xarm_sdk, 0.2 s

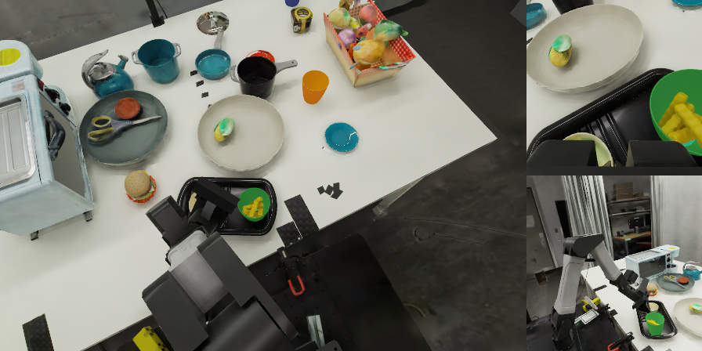R 401 3 37, 53 -59 -61, -82 -54 -19, 3. Camera 149 0 758, 36 -18 -91, -46 -89 0
arm.set_servo_cartesian([400.6, 2.9, 37.2, -163.1, -50.5, -69.6])
arm.set_gripper_position(39)

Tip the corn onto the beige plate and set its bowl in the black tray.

arm.set_servo_cartesian([397.0, 5.3, 36.2, -161.9, -49.9, -70.9])
arm.set_gripper_position(218)
